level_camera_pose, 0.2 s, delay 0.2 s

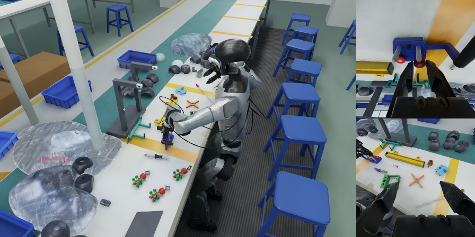R 162 717 1254, -80 60 -10, -8 6 100, 82. L -68 852 910, -26 97 6, -23 -1 -97, 22. Camera 893, 0 63 78, 100 0 0
R540679563420560490492506600082 L483713477474597506477499403022

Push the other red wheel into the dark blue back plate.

L483714478474596506476499403000
